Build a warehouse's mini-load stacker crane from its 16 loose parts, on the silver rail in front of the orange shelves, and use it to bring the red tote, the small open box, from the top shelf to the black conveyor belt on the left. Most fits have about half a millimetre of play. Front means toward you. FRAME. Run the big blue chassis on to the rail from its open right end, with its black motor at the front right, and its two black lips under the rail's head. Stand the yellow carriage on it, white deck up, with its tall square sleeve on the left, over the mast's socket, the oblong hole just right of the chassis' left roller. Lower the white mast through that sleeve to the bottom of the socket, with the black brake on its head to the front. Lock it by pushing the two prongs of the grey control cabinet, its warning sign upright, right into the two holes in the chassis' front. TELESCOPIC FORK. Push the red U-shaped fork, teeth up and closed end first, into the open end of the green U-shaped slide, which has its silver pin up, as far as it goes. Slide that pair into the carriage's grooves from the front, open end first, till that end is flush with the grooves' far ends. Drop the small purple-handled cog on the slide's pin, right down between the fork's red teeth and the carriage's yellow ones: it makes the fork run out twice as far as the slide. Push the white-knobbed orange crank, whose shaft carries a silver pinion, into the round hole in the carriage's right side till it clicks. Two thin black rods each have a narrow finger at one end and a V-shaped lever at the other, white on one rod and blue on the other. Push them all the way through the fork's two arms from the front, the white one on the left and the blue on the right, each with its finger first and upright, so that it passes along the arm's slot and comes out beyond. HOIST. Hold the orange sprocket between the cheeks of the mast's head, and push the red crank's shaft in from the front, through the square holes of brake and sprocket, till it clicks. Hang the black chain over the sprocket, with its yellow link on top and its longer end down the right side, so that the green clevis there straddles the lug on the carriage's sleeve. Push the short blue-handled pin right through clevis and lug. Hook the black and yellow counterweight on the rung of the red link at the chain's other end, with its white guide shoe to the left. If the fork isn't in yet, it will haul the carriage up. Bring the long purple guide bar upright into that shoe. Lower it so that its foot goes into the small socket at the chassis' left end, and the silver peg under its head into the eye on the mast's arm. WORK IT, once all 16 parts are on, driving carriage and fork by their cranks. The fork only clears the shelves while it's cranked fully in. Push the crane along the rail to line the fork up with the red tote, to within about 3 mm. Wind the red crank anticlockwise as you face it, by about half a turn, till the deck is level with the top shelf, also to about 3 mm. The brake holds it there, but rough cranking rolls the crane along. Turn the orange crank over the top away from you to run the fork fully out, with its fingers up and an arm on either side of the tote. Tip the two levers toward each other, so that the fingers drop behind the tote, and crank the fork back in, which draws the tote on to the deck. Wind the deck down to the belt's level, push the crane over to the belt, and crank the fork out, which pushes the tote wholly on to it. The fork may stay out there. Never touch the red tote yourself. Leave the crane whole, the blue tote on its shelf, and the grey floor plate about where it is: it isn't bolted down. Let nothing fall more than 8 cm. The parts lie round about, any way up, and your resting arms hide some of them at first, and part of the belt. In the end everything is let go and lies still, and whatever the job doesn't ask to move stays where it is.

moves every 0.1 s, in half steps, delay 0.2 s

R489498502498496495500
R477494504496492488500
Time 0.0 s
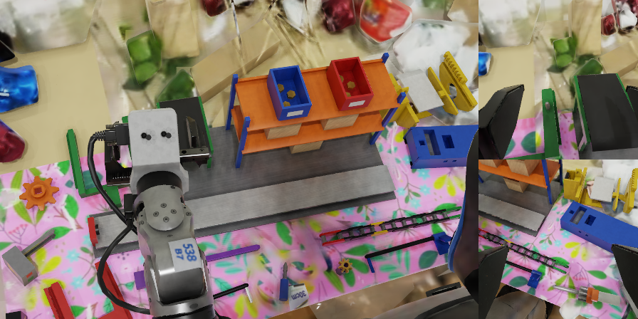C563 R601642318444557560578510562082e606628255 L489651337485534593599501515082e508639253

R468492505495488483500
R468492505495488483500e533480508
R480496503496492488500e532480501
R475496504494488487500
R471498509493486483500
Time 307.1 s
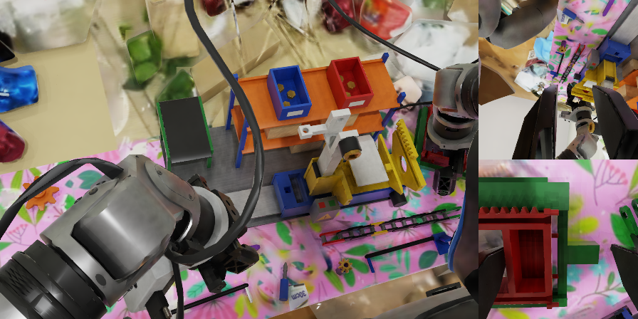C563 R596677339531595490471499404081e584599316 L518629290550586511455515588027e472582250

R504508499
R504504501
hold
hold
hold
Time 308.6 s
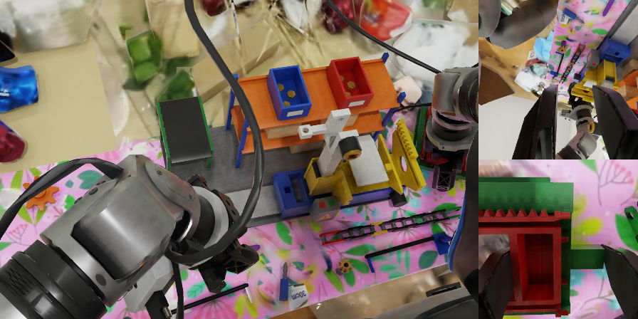C563 R596678339531595490472499404063e584601316 L518629290550586511455515588027e472582250

hold
hold
hold
hold
R501490498
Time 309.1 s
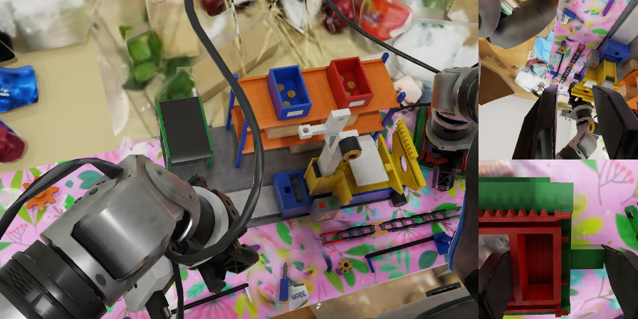C563 R596678339531595490472499404063e584600316 L518629290550586511455515588027e472582250

R501480498
R501458498
R506438502
R495416483
R488404464
R483412447
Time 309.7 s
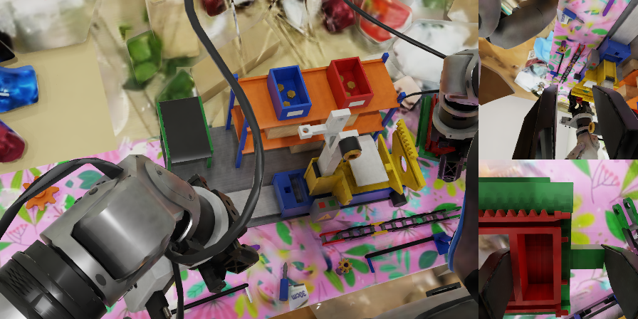C563 R595668340530595491473499404063e586590317 L518629290550586511455515588027e472582250

R481428440
R477432434
R470426430
R472446437496498501490
R479470448496496501490
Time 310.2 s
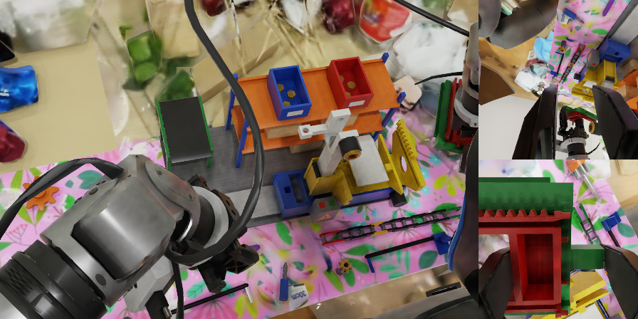C563 R591648331531595491472500404064e590573315 L518629290550586511455515588027e472582250

R483484460497494501490e517494493
R481482465499492502490e517496493
R479480469499490502490
R479480469499490502490
R482484474499492502490
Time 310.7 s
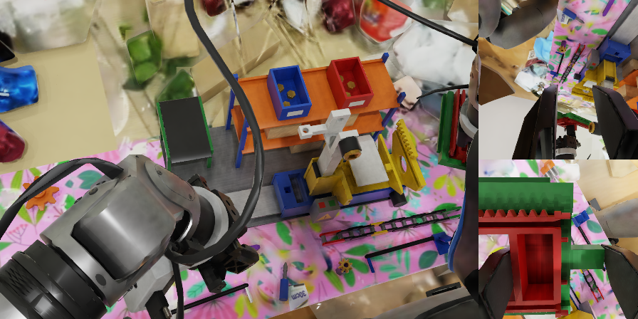C563 R588643322532594491476499403064e593567312 L518629290550586511455515588027e472582250

R483492470499490502490
R481496470499486502490
R479498465499482504490
R477498464499482504490
R477498464499482504490
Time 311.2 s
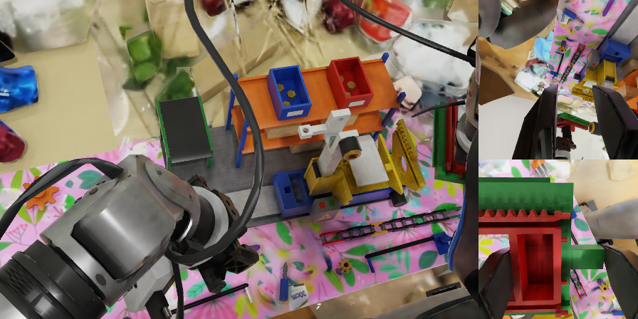C563 R585642317532595495484500401064e593566312 L518629290550586511455515588027e472582250

R481498470499484504490
R481504470499486504490
R481510472501486504490
R481514470499484504490
R483516466497484503490
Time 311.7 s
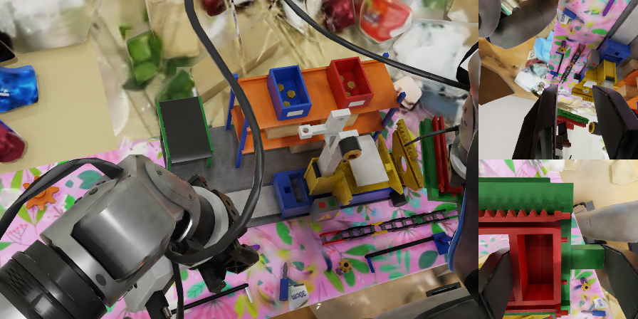C563 R582643312531595499495501400064e590565312 L518629290550586511455515588027e472582250

R483516464499486502490
R483516464499486504490
R488512470497490503490
R491514473497490501490
R491518473497490501490
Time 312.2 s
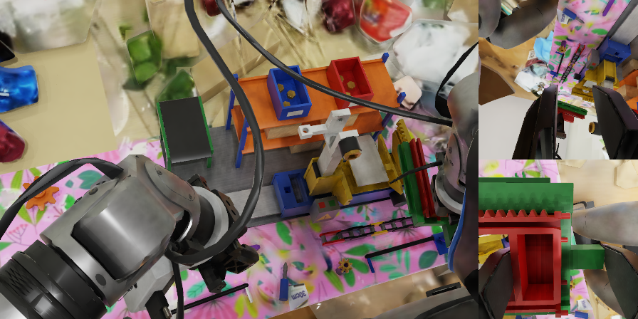C563 R578646306529596503505501400064e585568314 L518629290550586511455515588027e472582250

R490522469497490501490
R491524471497490501490
R491522471497490501490
R492520474497492501490
R494516475498492499490
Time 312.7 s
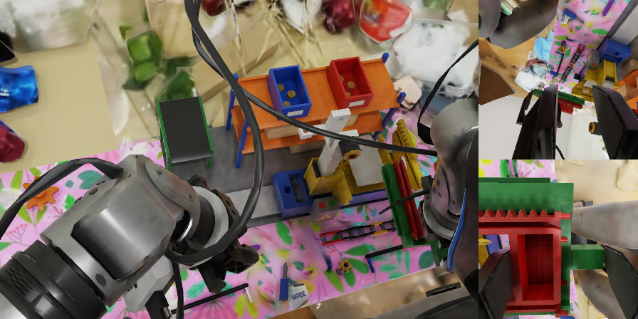C563 R576652302527596505514502401064e580572316 L518629290550586511455515588027e472582250

R497512480498494499490
R499512480e496522505
R500512483498496499490
R497512484
R496510488
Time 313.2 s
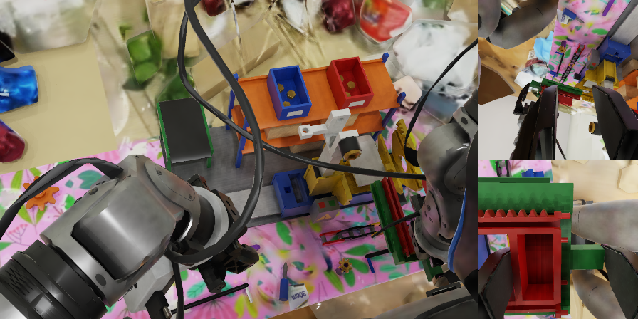C563 R575656299527596506518502402064e577577317 L518629290550586511455515588027e472582250

R497510486497496501490
R497508486
R498506489
R499508491
R500508489498496499490
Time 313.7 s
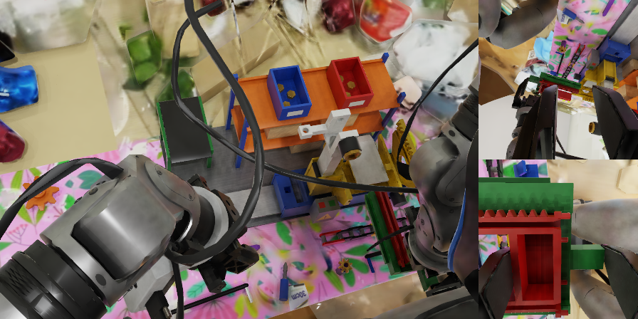C563 R574658297526596507520502402064e575581317 L518629290550586511455515588027e472582250

R500508489
R499506491
R501508492
R501508492500496500490
R502508490
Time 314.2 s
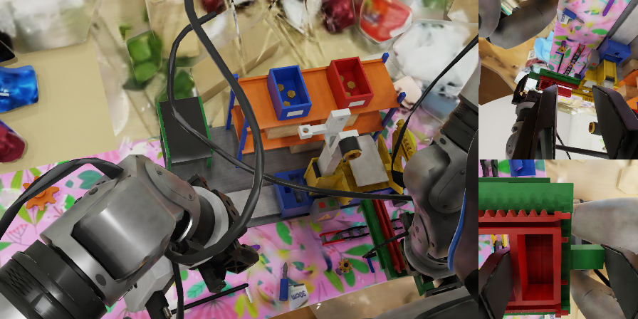C563 R573661296527596507521501402064e574583317 L518629290550586511455515588027e472582250

R499508491
R499506491
R500502494
R501498496
R501498496
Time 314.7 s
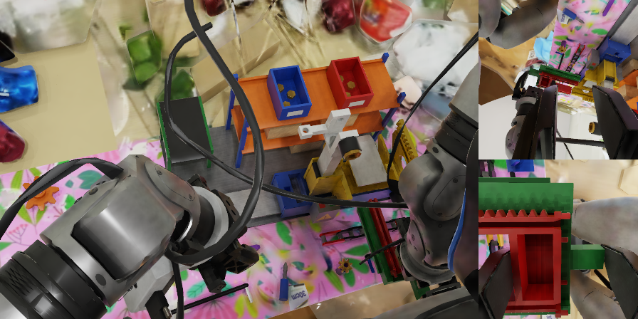C563 R573663296526596508522502403064e573585317 L518629290550586511455515588027e472582250

R502498494
R505496493
R505496493
R505496493
R503496491
R505496491
R505496493
R503496492
R503496491
R505496491
R503496492
R503496492
R505496491
R503496492
R503496492
R503496491
R503496492
R503496492
R503496492
R503496492
R503496492
R503498492
R502498494
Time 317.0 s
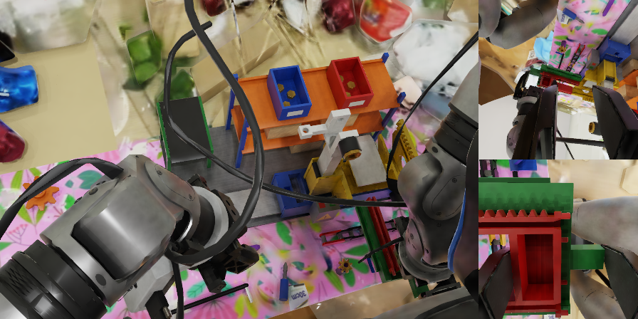C563 R573663296526596508523502403064e573585317 L518629290550586511455515588027e472582250

hold
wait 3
R497500497497498501490
R493502495499498504490
R494502500
R495502502
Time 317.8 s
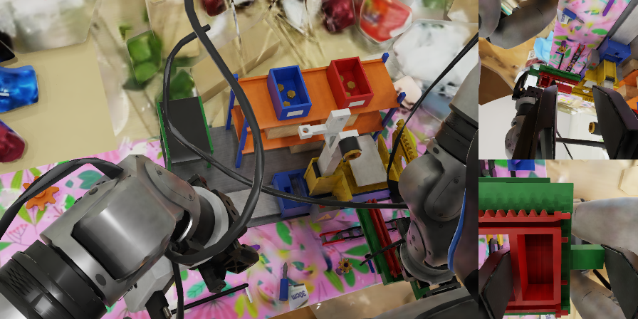C563 R573662296526596508524501403064e573585317 L518629290550586511455515588027e472582250

R495502507
R495500507
R497500508
R496500505
R496500505
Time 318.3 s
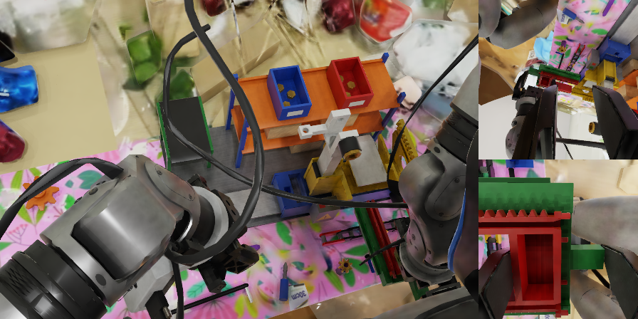C563 R573663296525597507524501403064e574585317 L518629290550586511455515588027e472582250

R496500505
R496500505
R496500505
R496500505
R496500505
R499500504
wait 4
R498502499
R496502494501500503490
R496502499
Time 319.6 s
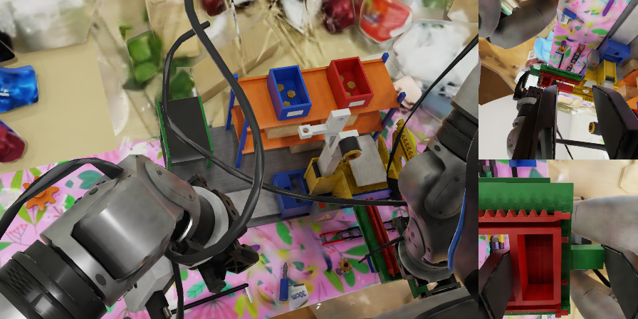C563 R572663296525597507524501403064e574585317 L518629290550586511455515588027e472582250

R496502501
R497502501
R499502504
R499502504
hold
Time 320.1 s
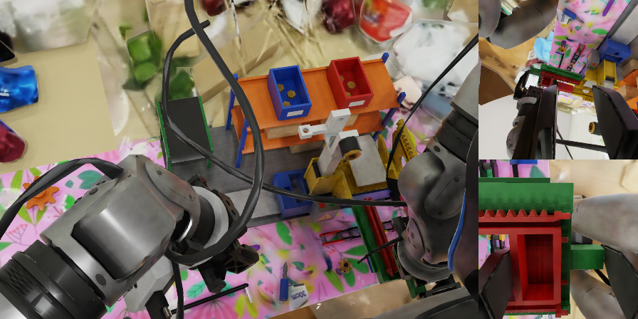C563 R572663297524597508524502403064e574585317 L518629290550586511455515588027e472582250

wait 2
R499500502
R499500504
R498500506
R497500508
R497500508
